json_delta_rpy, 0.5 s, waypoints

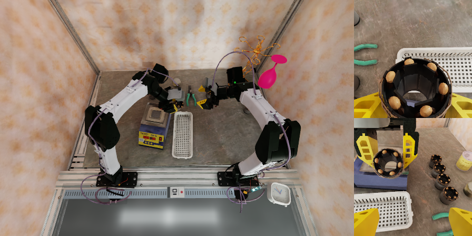R 352 -113 228, 19 86 -47, 98 -16 9, 71. L 330 8 185, -1 -62 -79, -100 6 -4, 49. Camera -115 3 852, 49 0 -87, 0 -100 0

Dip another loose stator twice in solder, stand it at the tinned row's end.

{"right": {"position": {"x": 47.0, "y": -37.3, "z": -36.3}, "rotation": {"roll": -5.7, "pitch": -1.1, "yaw": -17.4}, "grip": 0.84}, "left": {"position": {"x": 5.6, "y": 45.3, "z": 7.6}, "rotation": {"roll": 18.7, "pitch": -9.7, "yaw": -11.1}, "grip": 0.07}}
